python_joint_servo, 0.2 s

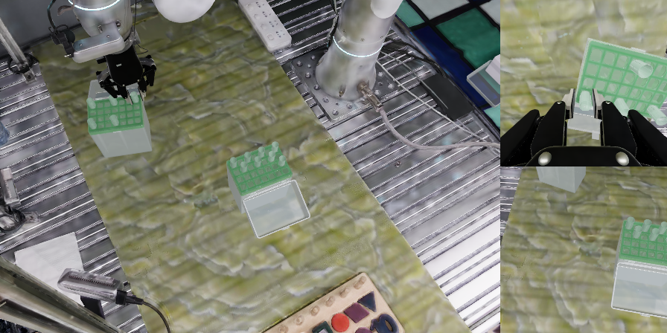R joints 6 -16 -6 116 2 41 -86, 544 -101 152, 0 0 -100, 100 -8 0, 22. Camera 615 528 1008, -23 -37 -90, -88 48 2
arm.servo_j([0.109, -0.271, -0.108, 2.020, 0.037, 0.718, -1.497])
arm.gripper.move(0.022)

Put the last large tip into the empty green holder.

arm.servo_j([0.110, -0.249, -0.108, 2.006, 0.034, 0.692, -1.493])
